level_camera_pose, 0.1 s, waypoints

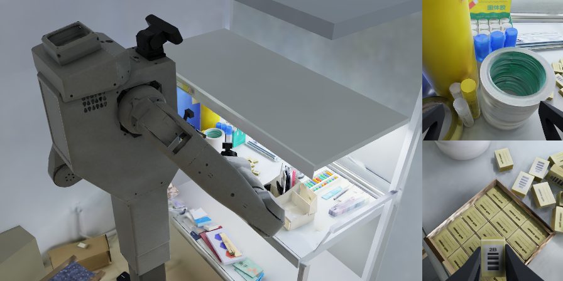R 67 1253 1604, -1 75 67, 100 1 0, 22. L -59 1180 1790, 76 39 52, 57 -1 -82, 89. Camera 1308, 0 56 83, 100 0 0
R517813651499575567600501500022 L485795698576539552557499418089

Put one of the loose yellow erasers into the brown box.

R516814651498575567600502500016
